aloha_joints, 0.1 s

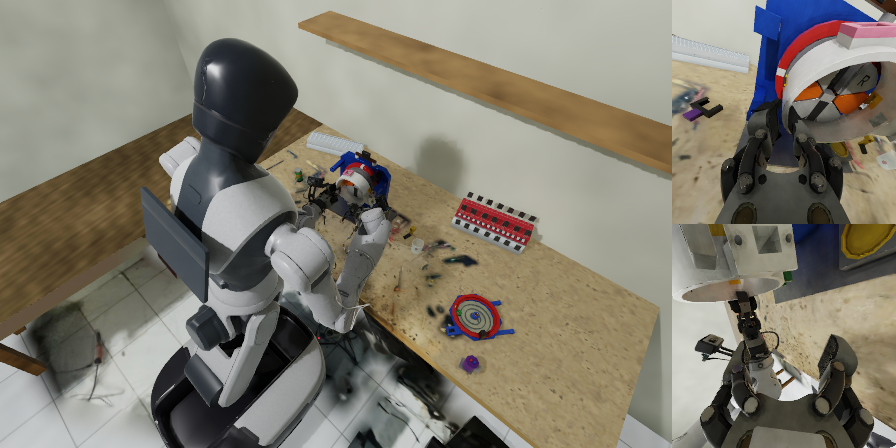R joints -74 -75 76 -104 -26 30 66, 434 -52 147, 38 68 -63, -10 -64 -76, 100. L joints 71 -78 -37 -78 30 39 42, 505 101 141, 100 9 0, 8 -94 34, 8. Camera -269 -590 1164, 47 43 -77, 67 -74 0
[1.233, -1.361, -0.645, -1.359, 0.527, 0.682, 0.737, 0.06, -1.288, -1.308, 1.328, -1.811, -0.462, 0.527, 1.147, 0.83]

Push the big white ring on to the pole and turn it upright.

[1.233, -1.361, -0.645, -1.359, 0.526, 0.681, 0.737, 0.00, -1.288, -1.308, 1.328, -1.811, -0.462, 0.527, 1.147, 0.83]
